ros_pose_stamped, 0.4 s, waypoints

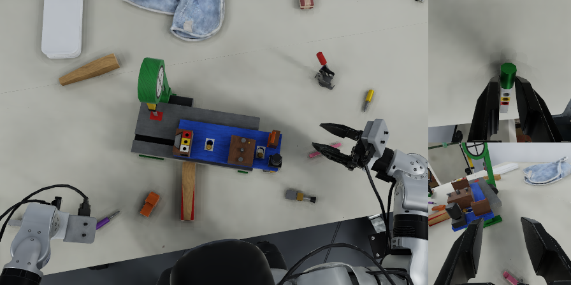R 259 -244 111, 61 78 -12, 76 -62 -19, 39. L 213 320 21, 7 24 -97, -95 32 1, 14. Camera 81 8 926, 25 -5 -97, -21 -98 0
right_pose: {position: {x: 0.2595, y: -0.2440, z: 0.1106}, orientation: {x: -0.701, y: -0.261, z: -0.565, w: 0.348}}
right_gripper: {position: 0.0390}
left_pose: {position: {x: 0.2132, y: 0.3195, z: 0.0210}, orientation: {x: -0.576, y: 0.808, z: 0.078, w: 0.097}}
left_gripper: {position: 0.0144}

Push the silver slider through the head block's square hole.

right_pose: {position: {x: 0.2595, y: -0.2441, z: 0.1107}, orientation: {x: -0.701, y: -0.260, z: -0.566, w: 0.348}}
right_gripper: {position: 0.0392}
left_pose: {position: {x: 0.2310, y: 0.2303, z: 0.0741}, orientation: {x: -0.414, y: 0.907, z: -0.015, w: 0.074}}
left_gripper: {position: 0.0000}
